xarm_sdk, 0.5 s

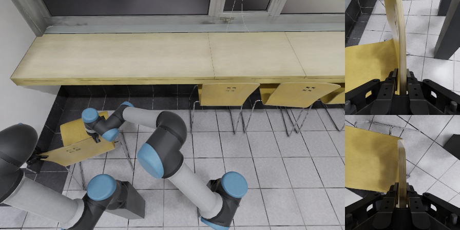R 319 450 60, 4 26 -97, -85 -50 -17, 11. L 214 724 62, 25 -54 -81, -97 -19 -17, 12. Camera -187 -21 1090, 54 0 -84, -2 -100 -1
right.set_servo_cartesian([319.2, 449.9, 59.7, -170.3, 11.5, -57.6])
right.set_gripper_position(110)
left.set_servo_cartesian([213.9, 724.1, 61.6, -168.0, -34.6, -85.7])
left.set_gripper_position(122)

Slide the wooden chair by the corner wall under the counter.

right.set_servo_cartesian([331.2, 434.2, 64.5, -170.1, 11.8, -58.7])
right.set_gripper_position(0)
left.set_servo_cartesian([230.2, 711.2, 62.3, -167.9, -34.6, -86.3])
left.set_gripper_position(0)
